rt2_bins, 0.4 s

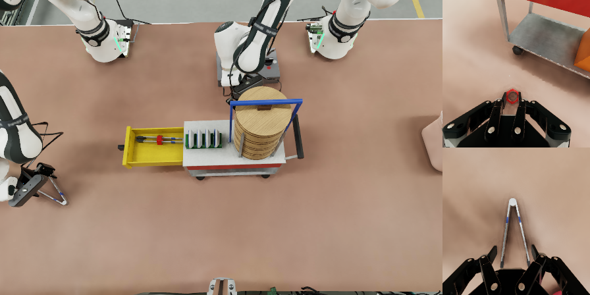R 637 -669 14, 0 0 -100, 80 -59 0, 85. L 322 111 17, 41 25 -88, 52 -85 0, 32. Camera 829 27 933, -35 -2 -94, 0 100 -2

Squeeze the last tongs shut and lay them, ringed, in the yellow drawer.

0 127 128 128 128 130 128 178 128 128 128 128 128 128 254
